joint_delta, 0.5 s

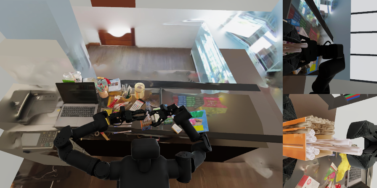R joints -37 -43 23 -117 -24 42 81, 386 -56 85, -18 83 -52, 98 20 -2, 72. L joints 84 112 81 -130 84 2 -16, 395 -34 203, 21 -97 -14, -98 -21 2, 21. Camera -115 34 1206, 57 -3 -82, -3 -100 2

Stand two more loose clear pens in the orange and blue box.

R500500500500500500500492 L539508475514452462504494
